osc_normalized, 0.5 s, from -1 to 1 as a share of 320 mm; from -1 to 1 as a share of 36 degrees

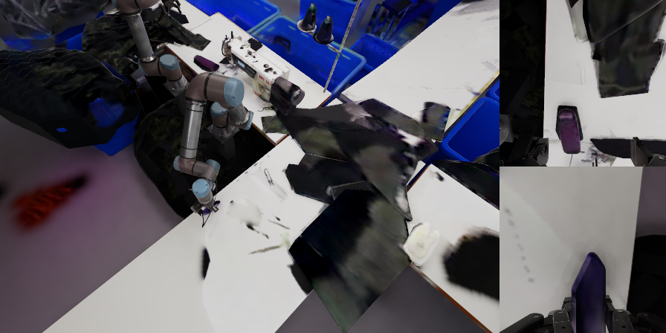R -403 -661 36, 1 0 -100, -11 99 0, 37. L 301 610 257, 10 -57 -82, 98 17 -1, 87. Camera -502 -1123 1360, 30 34 -89, 74 -67 -1

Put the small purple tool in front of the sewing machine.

[0.001, 0.002, 0.034, 0.000, 0.000, 0.000, 1.00, 0.000, 0.000, 0.000, 0.000, 0.000, 0.000, -1.00]
